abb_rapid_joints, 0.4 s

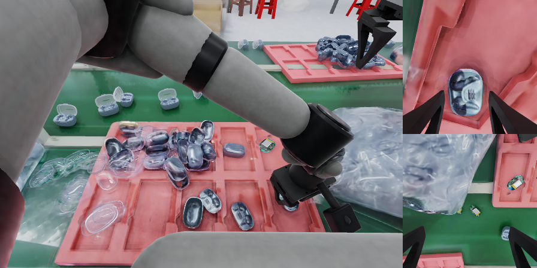R joints -106 57 -87 -67 27 -89 -99, 409 -272 290, 0 -1 -100, 0 100 -1, 89. L joints -93 6 -95 -118 4 36 -57, 276 -134 38, 6 1 -100, -40 92 -1, 46. Torso joints 455. Base. Camera 64 60 455, 70 0 -72, 1 -100 0
T_ROB_R: MoveAbsJ [-106.1,56.7,-86.7,-67.3,26.9,-89.3,-99.3], vmax, fine, tool0;
T_ROB_R: g_MoveTo 89.3;
T_ROB_L: MoveAbsJ [-92.7,6.5,-94.9,-118.2,4.4,36.0,-57.4], vmax, fine, tool0;
T_ROB_L: g_MoveTo 45.8;
Set_torso [454.5];
Set_base [0.0,0.0,0.0];

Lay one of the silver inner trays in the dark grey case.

T_ROB_R: g_MoveTo 89.1;
T_ROB_L: MoveAbsJ [-92.1,6.0,-95.4,-117.7,4.0,35.8,-56.7], vmax, fine, tool0;
T_ROB_L: g_MoveTo 40.5;
Set_base [-0.2,0.2,0.0];
